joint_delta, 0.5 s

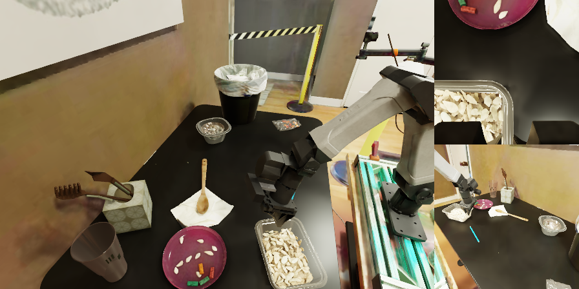R joints 21 111 62 -22 -11 -5, 326 157 76, 24 31 -92, 48 -86 -16, 12. Camera 343 557 652, 32 -73 -60, -92 -38 -4

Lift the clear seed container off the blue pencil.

R502529475557515502524
